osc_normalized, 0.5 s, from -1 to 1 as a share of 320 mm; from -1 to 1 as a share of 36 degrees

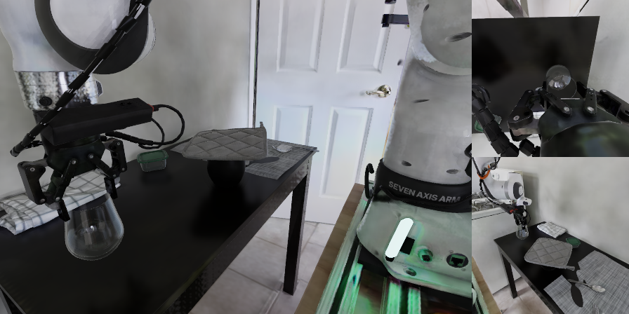R 449 282 99, 0 -1 -100, 2 100 -1, 72. Camera 43 452 334, 51 -77 -37, -83 -55 0

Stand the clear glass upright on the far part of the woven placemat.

[0.032, -0.070, 0.250, -0.007, -0.013, -0.002, 0.24]
